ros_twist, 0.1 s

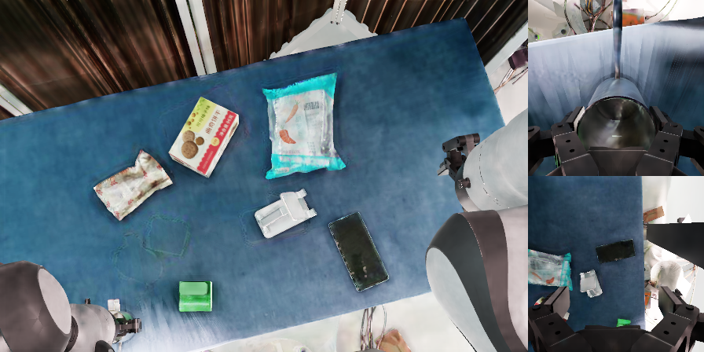R 335 -256 517, 1 1 -100, -100 4 -1, 85. L 288 318 65, 0 0 -100, 12 99 0, 62. Camera 252 17 1245, 23 -5 -97, -21 -98 0

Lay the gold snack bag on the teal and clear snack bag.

right_twist: {linear: {x: 0.000, y: 0.000, z: 0.000}, angular: {x: 0.00, y: 0.00, z: 0.00}}
right_gripper: {position: 0.085}
left_twist: {linear: {x: 0.000, y: 0.000, z: 0.000}, angular: {x: 0.00, y: 0.00, z: 0.00}}
left_gripper: {position: 0.022}
